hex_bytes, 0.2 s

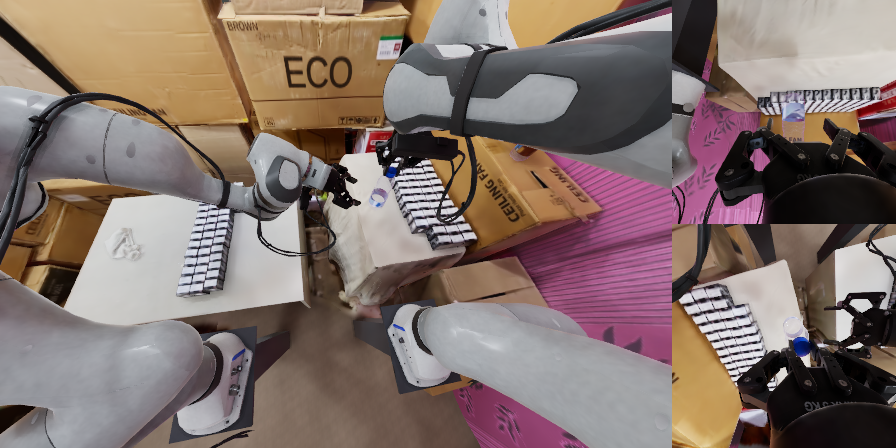R 191 409 382, 0 100 1, -100 0 7, 31. L 111 516 378, 83 56 6, -7 0 100, 87. Camera 904, 7 89 45, 100 -7 0

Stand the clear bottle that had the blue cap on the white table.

7FF8398338008037D6FEE7E280285680080080000E
